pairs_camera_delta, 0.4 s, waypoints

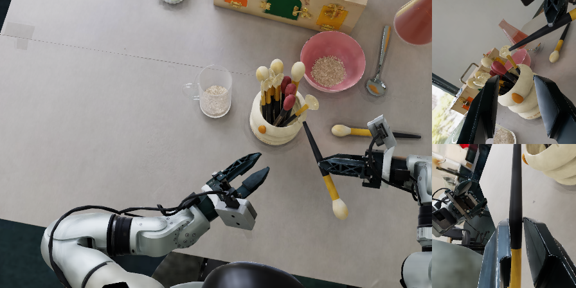R 196 34 793, -93 -9 36, 37 -11 92, 12. L 75 36 777, 78 -60 16, 42 69 59, 34. Camera 908, 0 -25 -97

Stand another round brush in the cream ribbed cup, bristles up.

R: position x=-47 y=-3 z=-21 rotation rx=-10.1 ry=-15.6 rz=+7.1 grip=-12 | L: position x=+3 y=+20 z=-7 rotation rx=+18.1 ry=-3.5 rz=+8.3 grip=+1
